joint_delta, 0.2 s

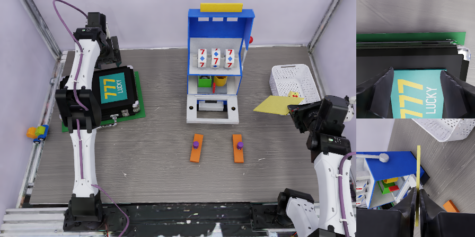R joints -16 48 40 -24 -7 60, 293 -335 207, 84 -12 -53, -54 -37 -76, 4. L joints -1 145 146 -62 -6 -10, 569 301 118, 49 9 -87, 18 -98 0, 65. Camera -168 15 970, 49 1 -87, -1 -100 -2

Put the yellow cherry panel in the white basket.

R568623560591759642496 L500500500500500500501
